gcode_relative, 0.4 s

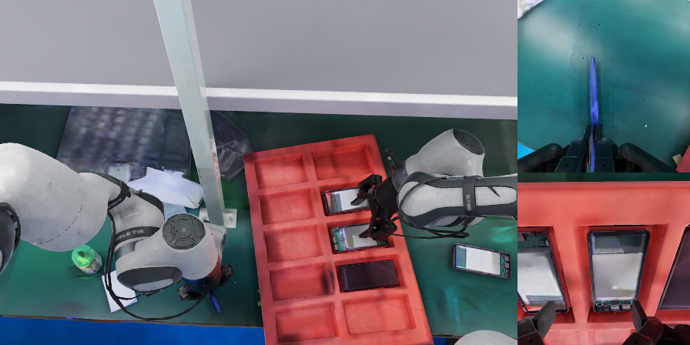R 428 -229 55, -11 44 -89, -98 -17 4, 84. L 246 115 27, -3 -4 -100, 50 -87 1, 8. Camera -27 -21 1130, 47 3 -88, 5 -100 -1

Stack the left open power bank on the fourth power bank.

T1 G91 G1 X0.0 Y0.0 Z0.0 A0.0 B0.0 C0.0 S84.2
T2 G91 G1 X-2.0 Y-4.5 Z15.0 A0.1 B-0.4 C-16.6 S0.0
